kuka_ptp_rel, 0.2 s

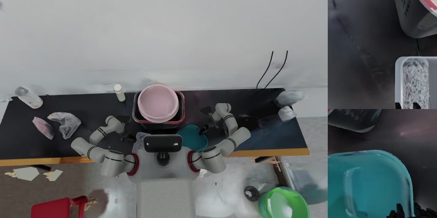R joints 31 79 -110 -63 -99 -88 158, 281 -300 86, -16 28 -95, 46 -83 -32, 22. L joints -23 -79 118 102 110 81 -208, 240 214 95, -5 -23 -97, -22 -95 23, 23. Camera -191 9 1435, 45 -2 -89, -4 -100 0

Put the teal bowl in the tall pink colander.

R: PTP_REL {A1 0.02, A2 0.02, A3 -0.01, A4 0.06, A5 -0.08, A6 0.07, A7 0.05}
R: GRIP(0.0)
